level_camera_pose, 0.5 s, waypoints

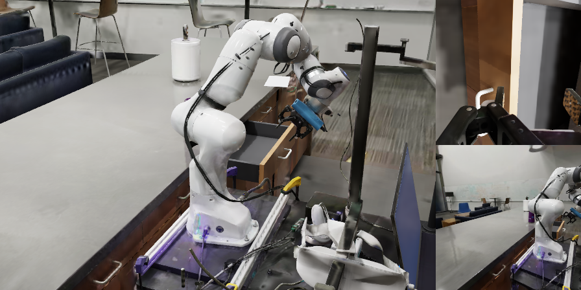R 267 744 1857, -58 78 23, -72 -63 30, 70. Camera 865, 0 39 92, 100 0 0
R567686714442578523428437530070

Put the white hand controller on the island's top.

R541660683467593513414464536070
